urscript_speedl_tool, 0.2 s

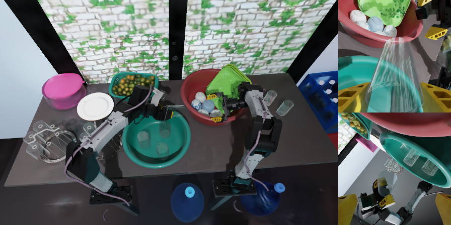R 193 759 548, -90 43 10, 21 60 -77, 93. L -26 729 512, 78 56 29, 57 -43 -70, 55. Camera 995, -2 82 57, 100 3 0

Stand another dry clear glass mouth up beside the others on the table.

speedl(in_tool([-0.011, -0.020, 0.071, 0.02, -0.31, 0.11]), a=5) # right
rq_move(1) # right
speedl(in_tool([0.034, 0.019, 0.066, -0.16, 0.20, -0.16]), a=5) # left
rq_move(215) # left
